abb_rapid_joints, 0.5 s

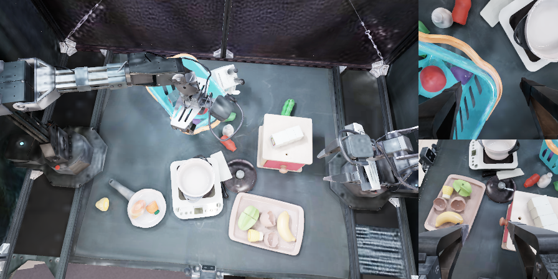R joints 10 -59 47 0 61 2, -37 -263 242, -11 64 -76, 99 16 0, 48. L joints 17 4 3 -11 74 37, 83 69 185, -13 -19 -97, -94 33 6, 64. Camera -234 21 923, 34 1 -94, 7 -100 2
T_ROB_R: MoveAbsJ [9.6,-58.7,46.7,-0.4,60.6,1.6], vmax, fine, tool0;
T_ROB_R: g_MoveTo 48.2;
T_ROB_L: MoveAbsJ [16.7,4.2,3.3,-10.6,73.7,36.9], vmax, fine, tool0;
T_ROB_L: g_MoveTo 64.5;

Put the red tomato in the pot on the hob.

T_ROB_R: g_MoveTo 49.1;
T_ROB_L: MoveAbsJ [21.9,-0.2,10.0,-6.5,65.6,19.8], vmax, fine, tool0;
T_ROB_L: g_MoveTo 65.2;
